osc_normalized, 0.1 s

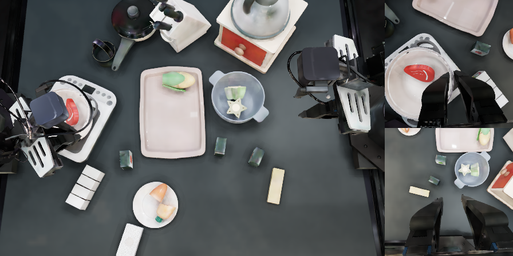R -7 -212 212, -2 48 -88, 100 4 0, 29. L -27 228 94, 29 -51 -81, -86 -51 0, 6. Camera -200 -22 787, 26 0 -97, -1 -100 -1

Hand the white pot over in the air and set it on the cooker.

[0.000, 0.000, 0.000, 0.000, 0.000, 0.000, -0.08, 0.001, 0.000, 0.006, 0.000, 0.007, 0.005, 1.00]
